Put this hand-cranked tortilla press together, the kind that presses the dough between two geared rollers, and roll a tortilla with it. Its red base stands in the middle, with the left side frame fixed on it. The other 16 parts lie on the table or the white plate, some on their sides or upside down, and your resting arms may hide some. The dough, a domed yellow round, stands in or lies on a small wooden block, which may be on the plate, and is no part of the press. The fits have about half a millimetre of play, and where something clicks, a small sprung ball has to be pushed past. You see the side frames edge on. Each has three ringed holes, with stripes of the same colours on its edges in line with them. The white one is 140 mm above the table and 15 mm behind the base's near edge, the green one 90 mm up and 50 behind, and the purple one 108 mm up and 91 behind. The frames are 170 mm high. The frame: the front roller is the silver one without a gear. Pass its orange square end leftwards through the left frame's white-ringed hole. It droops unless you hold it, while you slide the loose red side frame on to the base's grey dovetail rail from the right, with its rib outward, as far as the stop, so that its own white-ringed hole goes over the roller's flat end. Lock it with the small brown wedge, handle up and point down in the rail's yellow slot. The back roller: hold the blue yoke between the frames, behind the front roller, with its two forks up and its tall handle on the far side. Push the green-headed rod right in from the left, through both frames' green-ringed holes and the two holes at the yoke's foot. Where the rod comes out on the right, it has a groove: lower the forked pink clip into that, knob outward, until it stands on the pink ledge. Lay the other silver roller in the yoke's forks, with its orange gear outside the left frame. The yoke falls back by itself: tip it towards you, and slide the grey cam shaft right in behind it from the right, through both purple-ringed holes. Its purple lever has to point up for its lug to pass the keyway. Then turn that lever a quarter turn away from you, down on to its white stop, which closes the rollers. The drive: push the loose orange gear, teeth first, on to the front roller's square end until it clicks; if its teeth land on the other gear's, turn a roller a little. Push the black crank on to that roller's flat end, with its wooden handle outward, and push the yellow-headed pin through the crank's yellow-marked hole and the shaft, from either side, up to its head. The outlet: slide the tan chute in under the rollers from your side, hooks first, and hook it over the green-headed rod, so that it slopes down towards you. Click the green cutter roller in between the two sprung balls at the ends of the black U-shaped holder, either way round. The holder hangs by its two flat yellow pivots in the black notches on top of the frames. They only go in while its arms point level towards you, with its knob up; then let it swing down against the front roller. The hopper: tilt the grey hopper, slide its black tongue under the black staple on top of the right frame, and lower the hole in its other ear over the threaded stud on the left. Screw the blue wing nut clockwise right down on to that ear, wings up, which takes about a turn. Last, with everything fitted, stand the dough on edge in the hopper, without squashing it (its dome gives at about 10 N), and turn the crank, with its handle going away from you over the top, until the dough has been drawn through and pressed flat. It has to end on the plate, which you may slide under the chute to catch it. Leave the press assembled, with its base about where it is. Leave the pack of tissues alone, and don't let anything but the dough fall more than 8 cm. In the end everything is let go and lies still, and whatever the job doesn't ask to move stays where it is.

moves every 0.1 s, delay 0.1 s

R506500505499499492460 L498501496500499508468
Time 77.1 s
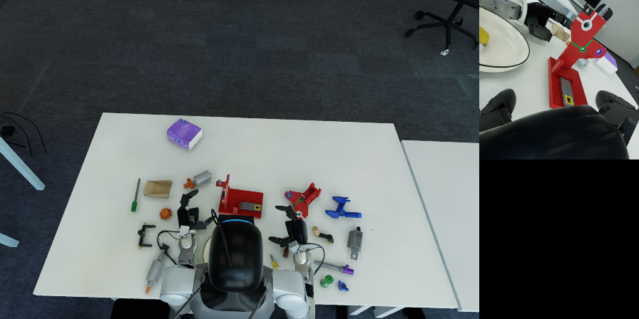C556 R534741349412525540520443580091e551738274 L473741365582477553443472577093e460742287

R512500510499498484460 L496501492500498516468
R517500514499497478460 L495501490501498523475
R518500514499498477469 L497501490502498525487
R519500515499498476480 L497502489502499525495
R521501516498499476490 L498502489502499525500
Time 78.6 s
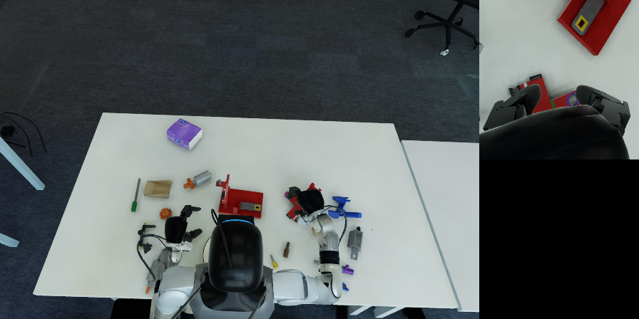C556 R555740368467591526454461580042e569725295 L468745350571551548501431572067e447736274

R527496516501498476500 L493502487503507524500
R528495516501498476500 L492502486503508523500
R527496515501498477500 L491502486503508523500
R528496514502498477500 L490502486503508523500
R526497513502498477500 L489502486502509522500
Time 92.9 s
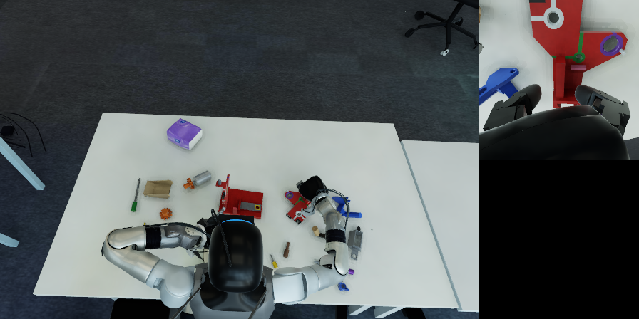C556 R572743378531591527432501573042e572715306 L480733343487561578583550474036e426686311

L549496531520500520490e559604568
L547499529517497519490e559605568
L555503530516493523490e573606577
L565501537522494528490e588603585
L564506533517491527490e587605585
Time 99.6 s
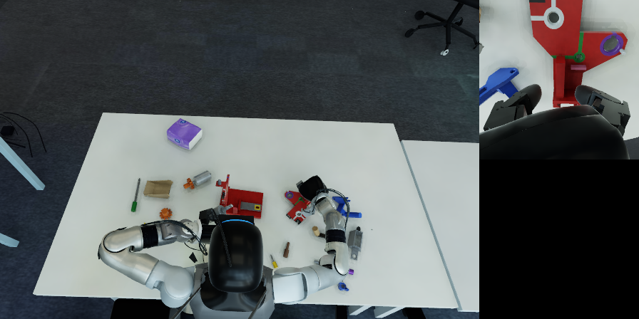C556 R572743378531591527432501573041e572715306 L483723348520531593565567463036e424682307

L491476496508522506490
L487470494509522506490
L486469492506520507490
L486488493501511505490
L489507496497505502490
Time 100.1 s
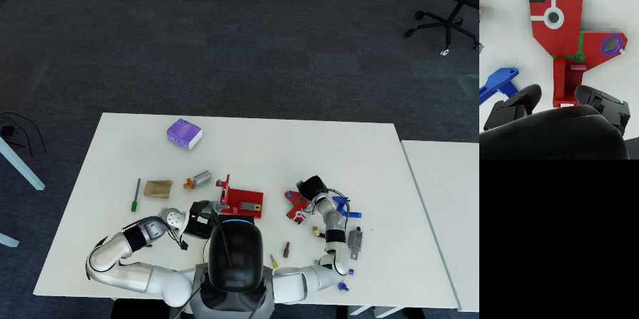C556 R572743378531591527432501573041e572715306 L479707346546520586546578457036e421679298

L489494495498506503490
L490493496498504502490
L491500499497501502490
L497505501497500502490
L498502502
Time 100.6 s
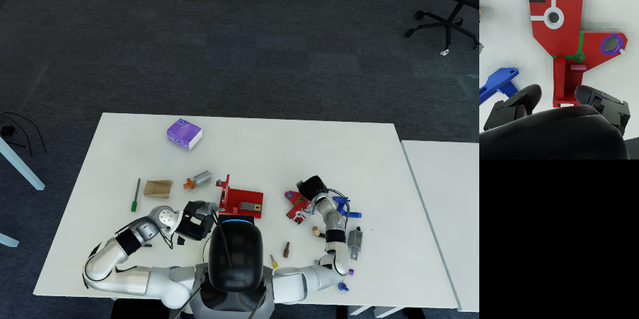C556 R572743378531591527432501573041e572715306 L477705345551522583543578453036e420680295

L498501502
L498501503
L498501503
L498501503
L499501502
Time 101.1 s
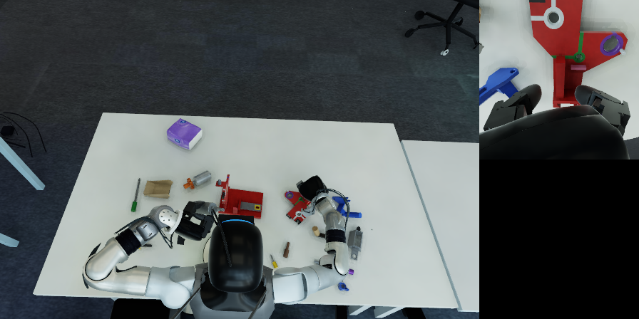C556 R572743378531591527432501573041e572715306 L477705345551523583542577453036e420680295

L499501502
L499501502
L499501502
L498501502
L498500502
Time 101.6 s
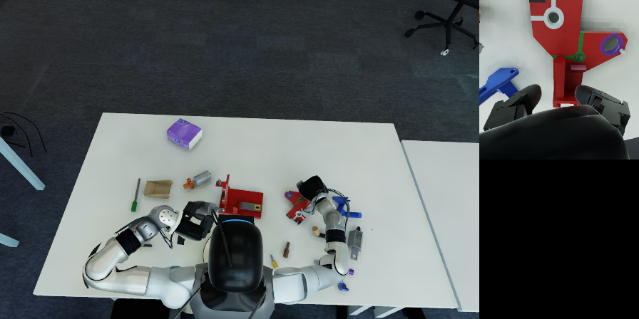C556 R572743378531591527432501573041e572715306 L477705345551523583542578453036e420680295

L499500502
L499501502
L499501502
hold
hold
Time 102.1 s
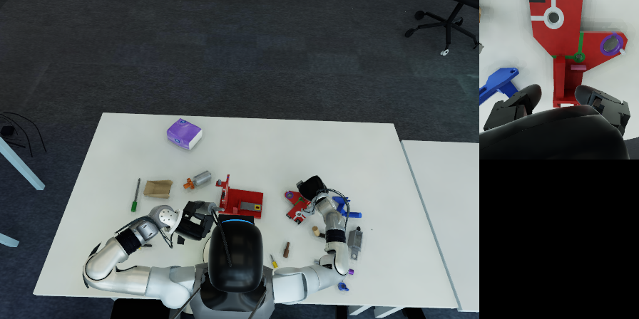C556 R572743378531591527432501573041e572715306 L476706345550523583542577453036e420680295

hold
hold
hold
hold
hold
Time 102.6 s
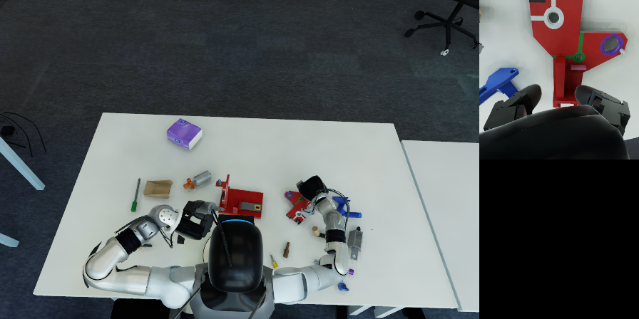C556 R572743378531591527432501573041e572715306 L476706345550523584542578453036e420680295

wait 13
L502500500499494494490
L503501501498489489490
L502500497496485485490
L499499494495484485490
L495494490494483486490
L494491487494483487490
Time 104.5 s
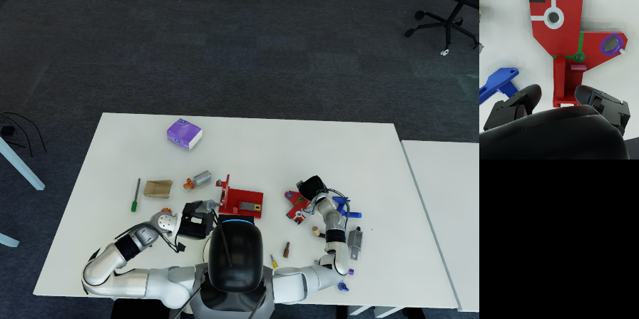C556 R572743378531591527432501573041e572715306 L475704345534517592565566463036e419684291

L494486483494482489490
L496483480493482491490
L510483481494481496490
L522485483494480500490
L533495492494486506490
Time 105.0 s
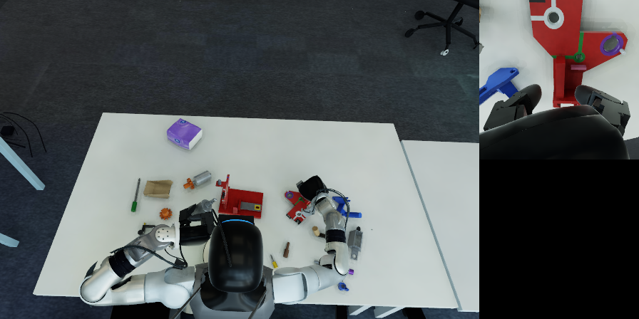C556 R572743378531591527432501573041e572715306 L477697339509520598579558481036e418685289

L520500498496491503490
L508502502497495499490
L498498503499496496490
hold
hold
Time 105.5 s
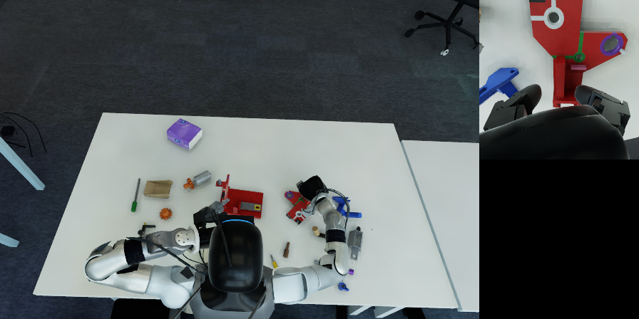C556 R572743378531591527432501573041e572715306 L483696338501523597578560485036e422676296

hold
hold
hold
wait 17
L500500500502508500490
L499501501504515499490
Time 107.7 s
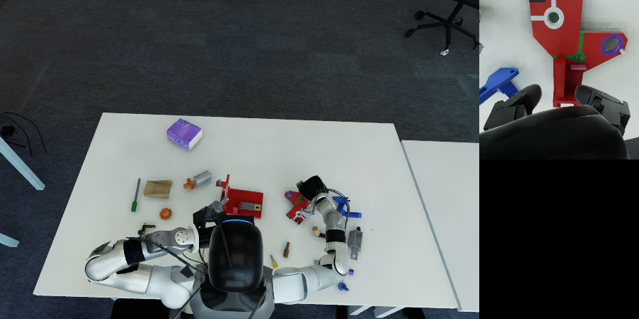C556 R572743378531591527432501573041e572715306 L483697338503525597579558482036e421678294

L488492496507519496490
L478485489507520495490
L478488485502513491490
L484497484496507490490
L504512494490501492490
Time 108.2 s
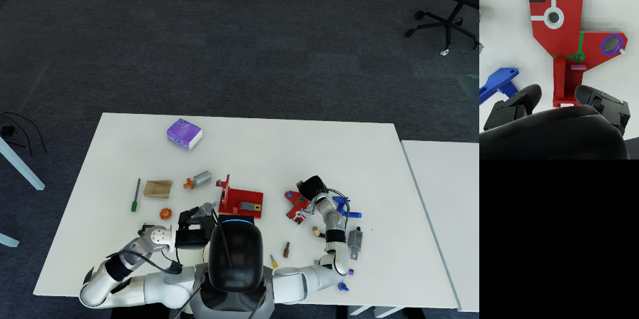C556 R572743378531591527432501573041e572715306 L475692334526518595583547468036e417688286

L518522505487498496490
L527527509486498498490
L527526512488497498490
L528524514490498500490
L529524516491499502490
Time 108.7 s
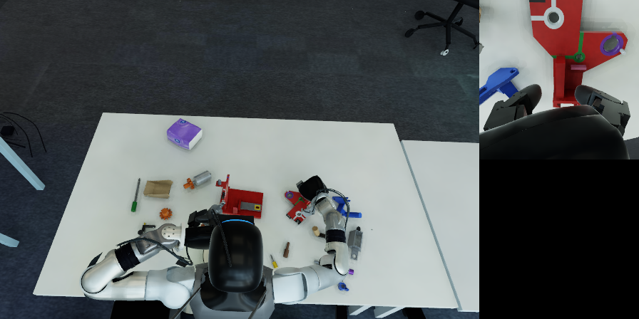C556 R572743378531591527432501573041e572715306 L486705339524538589584539461036e421681296

L519515513495498500490
L519513514498499501490
L523514516499500503490
L519510511499502504490
L512488508507502499490
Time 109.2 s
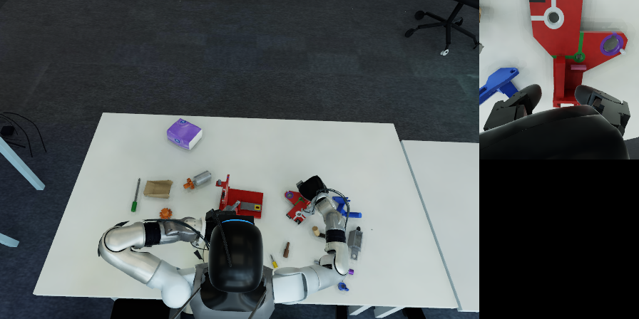C556 R572743378531591527432501573041e572715306 L492718343517553583583538458036e428675309

L509475505513504499490
L505490499505503500490
L503495498503502500490
L503496498503502500490
L503496498503502500490
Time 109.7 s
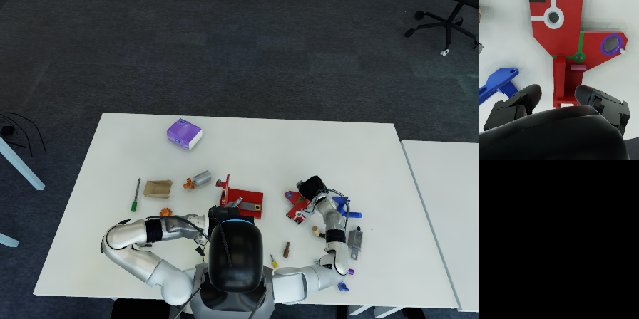C556 R572743378531591527432501573041e572715306 L494713345519546587583540461036e428678311

L503495498503502500490
L503495497502502500490
L503496497502502500490
L503496497
L503496498502502500490
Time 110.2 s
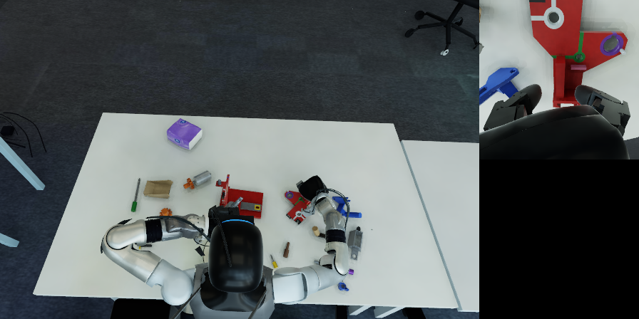C556 R572743378531591527432501573041e572715306 L494712345519545587583541461036e428678311

L503496498502502500490
L502496498
L503496497502502500490
L503496497502502500490
L503496497502502499490
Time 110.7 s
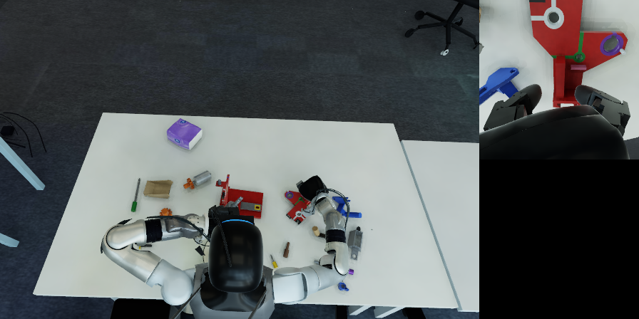C556 R572743378531591527432501573041e572715306 L494712345519545587582541461036e428678311

L503496497502502499490
L503496497502502500490
L503495497503502500490
L503495497502502500490
L503495497502502500490
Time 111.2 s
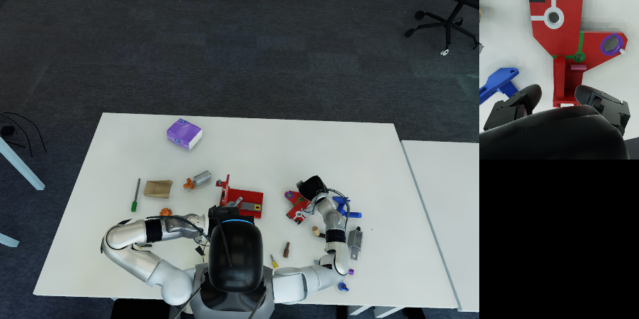C556 R572743378531591527432501573041e572715306 L494712345519545587583541461036e428678312

L503496497502503500490
L503496497502502499490
L503495497503502499490
L503495497502502499490
L503496497502502500490
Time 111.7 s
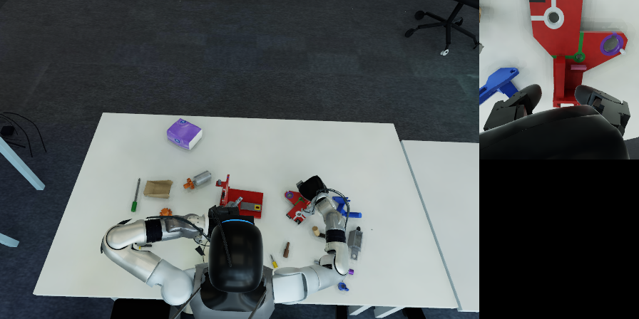C556 R572743378531591527432501573041e572715306 L494712345519545587583540461036e428678311

L503496497502502500490
L503496497502502500490
L503496497502502500490
L503496497502502500490
L502495497503502500490e500499499
L500496499503501501490e499498498
L495497502503499502490e499497497
L490497506503496504490e498496495
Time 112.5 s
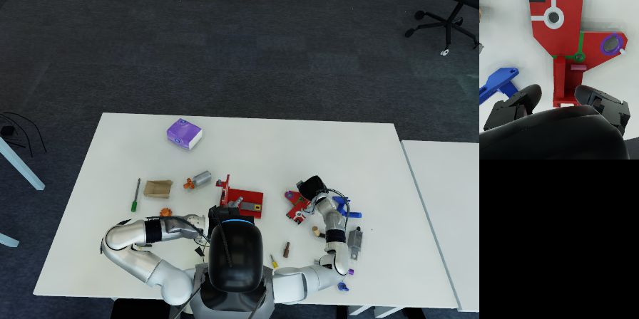C556 R572743378531591527432501573041e572715306 L494711345520543588582542461036e427678311

L485498508503493505490e497495492
L481498510504492506490e497495491
L477497512504489506490e496495489
L473497512503488507490e495496487
L471495512504486506490e494497486
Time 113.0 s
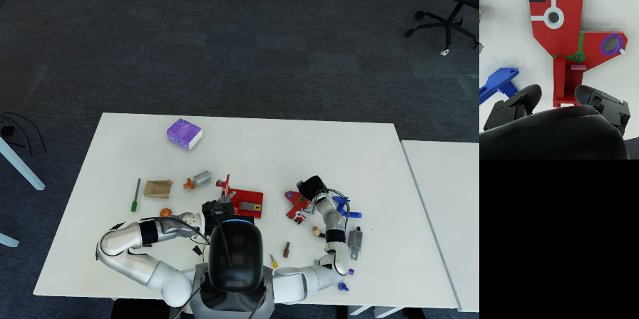C556 R572743378531591527432501573041e572715306 L485708350503535594582552477036e425676306

L468494512504485505490e494498484
L467493511504484504490e493500484
L465494510502484503490e493503484
L465495509501483502490e493506484
L466493507502484500490e492508485
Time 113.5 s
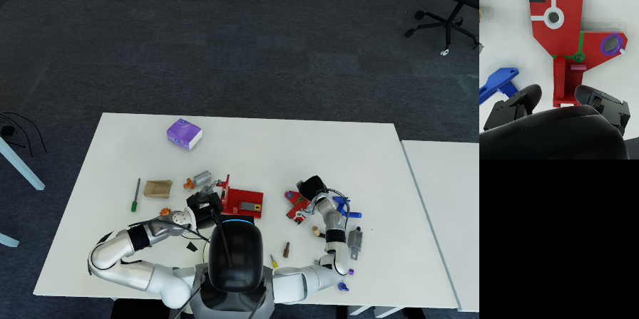C556 R572743378531591527432501573041e572715306 L472703355482528594583556499036e422677299

L468493505502484498490e492511486
L471492504503486497490e492514488
L477493503502488495490e493517492
L479500502499489494490e493521496
L483511501495491493490e493524501
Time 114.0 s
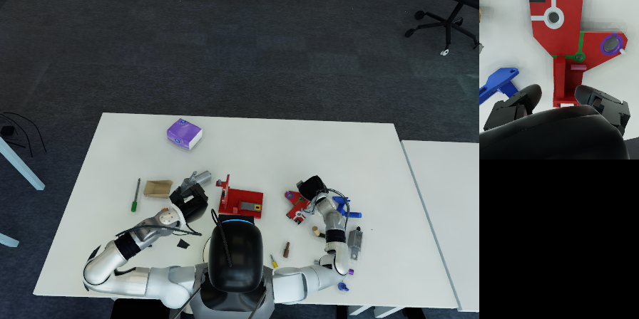C556 R572743378531591527432501573041e572715306 L461696357466522591585548521036e419683294

L488519501492493493490e495524505
L495517501492496494490e497523508
L502513501493500494490e499521512
L509512502494503494490e501520516
L515512501494505496490e503518519
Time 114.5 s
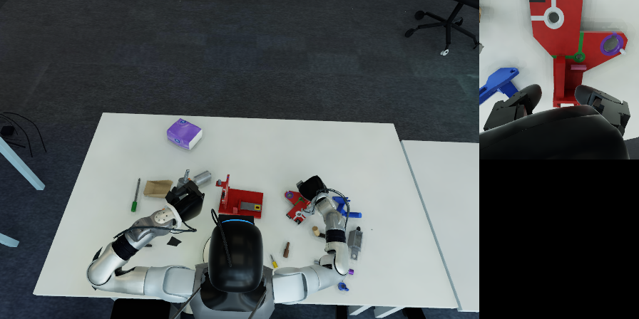C556 R572743378531591527432501573041e572715306 L460700358466532589590538521036e418693298

L521510501494507498490e505515523
L524510500494509500490e507512525
L527510499495511501490e508510526
L529509497496513503490e510507526
L531506495497514505490e512503526
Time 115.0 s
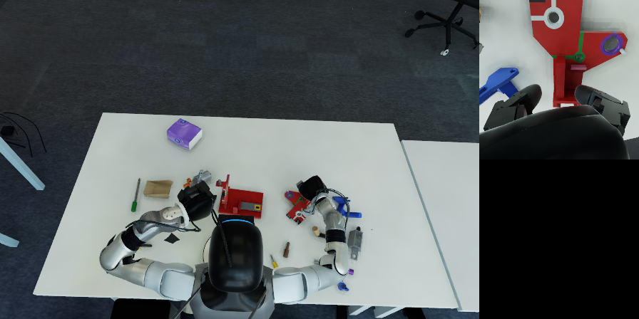C556 R572743378531591527432501573041e572715306 L473700358483535592593536504036e422699310

L530504494498514507490e513499526
L529505493499513508490e514497525
L527504493500513509490e514495523
L526503492501512510490e514493521
L523503492501511510490e514491519
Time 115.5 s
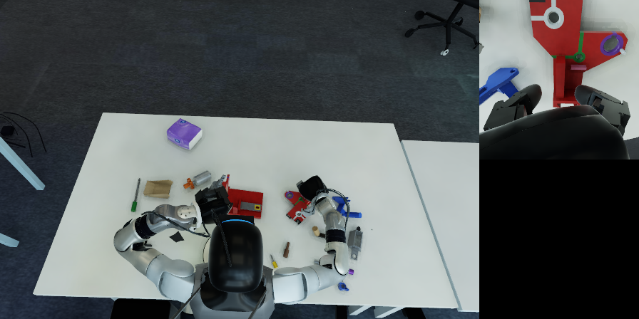C556 R572743378531591527432501573041e572715306 L485700355498533595589544487036e427699320

L520503492501510510490e513492516
L516503493502509509490e511492513
L513502494502508509490e510492511
L510502495502506507490e508493508
L507501496502504506490e506494506
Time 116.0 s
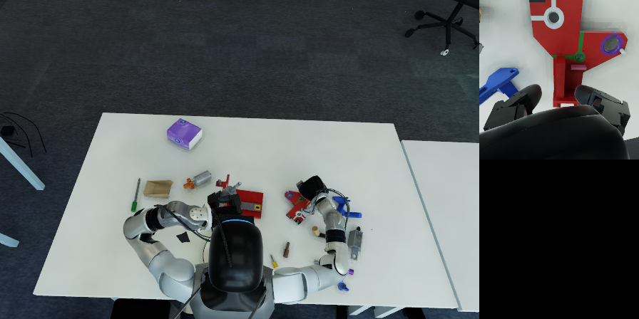C556 R572743378531591527432501573041e572715306 L493700352508530595580556476036e432696326

L504501498502502504490e504496503
L502500499e502498502
hold
hold
hold
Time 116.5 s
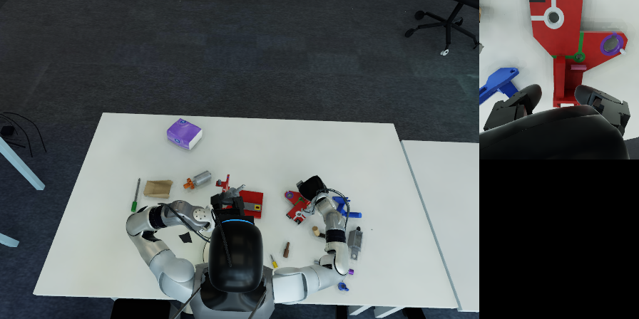C556 R572743378531591527432501573041e572715306 L494701351509529595578558475036e434695328

hold
hold
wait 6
L513506504500500504490
L526511509501500508490
L526512509500500507490
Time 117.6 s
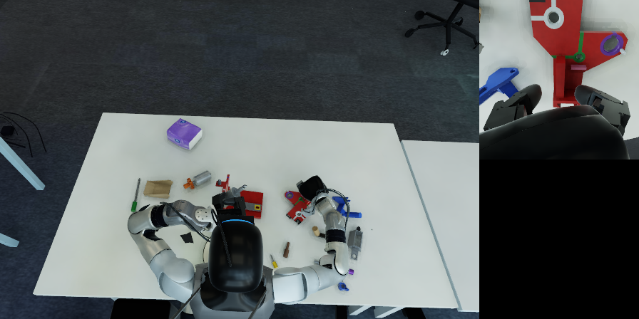C556 R572743378531591527432501573041e572715306 L499701351510528595575561474036e438694330

L522516511503497511490
L525520510505498515490
L523515506505500512490
L513521509507498514490
L511525508510498516490
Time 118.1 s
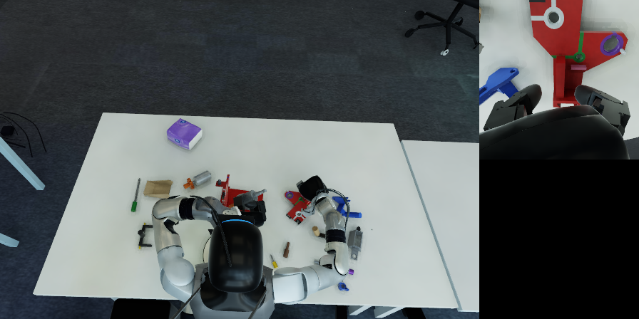C556 R572743378531591527432501573041e572715306 L508709354505524597563574478036e453694337

L513530507513500518490
L509530510514500519490
L505526512515501518490
L504524513515501518490
L502514510511501512490
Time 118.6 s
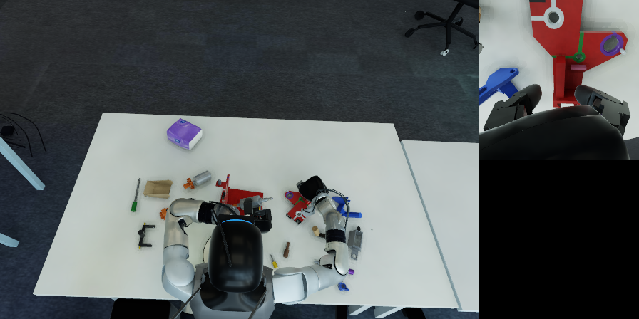C556 R572743378531591527432501573041e572715306 L513721357503507600540591493036e462697339

L503511510511501512490
L502509511511501512490
L503507509510502511490
L501505510510502510490
L501502509511502510490
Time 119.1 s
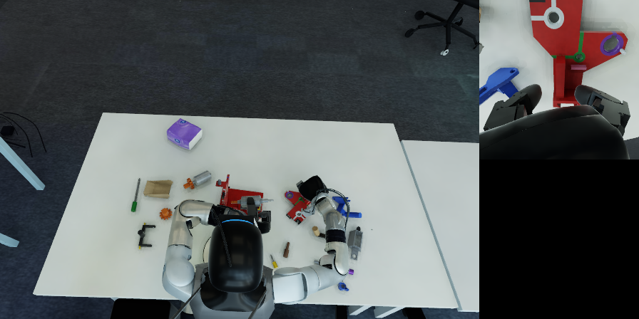C556 R572743378531591527432501573041e572715306 L514727361504493600522597506036e467698338

L502502509511503510490
L501500507508502507490
L499499505508502507490
L497498505510503509490e505489500
L496497505511503511490e506487500
